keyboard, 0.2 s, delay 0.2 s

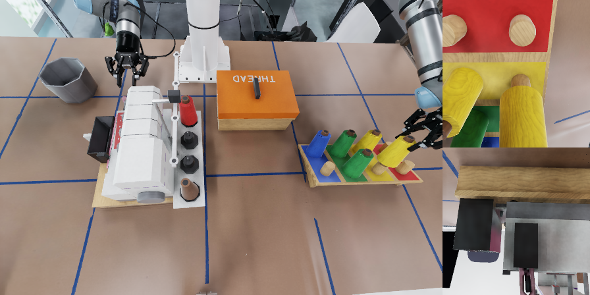R -297 490 457, 6 26 -96, 100 5 8, 45. L 620 501 261, -49 81 -31, 3 -34 -94, 49. Camera 705, 4 91 42, 100 -5 0

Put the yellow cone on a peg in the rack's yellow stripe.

R> x1 L> r1 x40
